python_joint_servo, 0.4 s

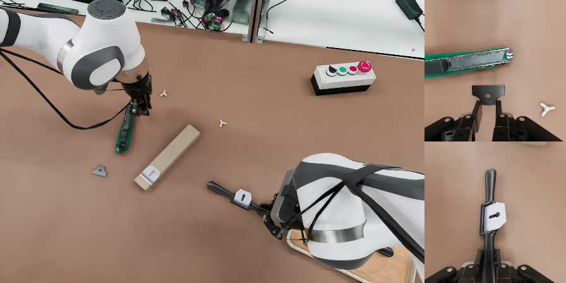R joints 58 26 -8 -129 120 163 -138, 363 -96 16, 16 55 -82, 96 -28 0, 19. L joints -8 34 -18 -107 16 140 -124, 595 283 54, 2 0 -100, 100 2 2, 22. Camera 158 5 771, 45 8 -89, 17 -98 0
right.servo_j([1.016, 0.461, -0.138, -2.258, 2.098, 2.839, -2.401])
right.gripper.move(0.019)
left.servo_j([-0.134, 0.596, -0.307, -1.867, 0.275, 2.444, -2.169])
left.gripper.move(0.022)

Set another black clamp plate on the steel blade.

right.gripper.move(0.000)
left.servo_j([0.015, 0.587, -0.444, -1.968, 0.468, 2.584, -1.457])
left.gripper.move(0.000)
